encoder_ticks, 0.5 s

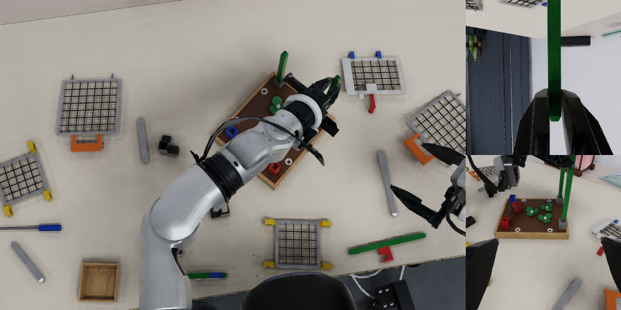R joints 19 -70 -35 -11 61 19 52, 265 -233 176, 68 68 -29, 71 -70 1, 83. L joints -100 16 -77 36 86 -21 -10, 416 -130 176, 63 -65 -43, 72 69 0, 10. Camera 81 62 938, 29 -2 -96, -8 -100 0
2264,1255,1645,1918,2743,2264,2643,83,916,2230,1174,2458,3032,1809,1940,10

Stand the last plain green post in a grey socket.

2264,1255,1645,1918,2743,2264,2643,83,928,2222,1165,2469,3038,1816,1946,0
